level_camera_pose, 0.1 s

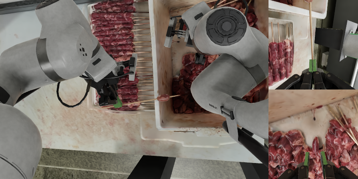R -2 784 87, -13 99 2, 19 0 98, 28. L -241 648 -97, 16 70 -69, 14 -71 -69, 3. Camera 859, -28 96 -8, 96 28 0
R500696272487599502519500598028 L440662226516570431514429431003

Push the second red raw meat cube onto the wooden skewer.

R495700274487599501514500599028 L440662226515570431514429431000
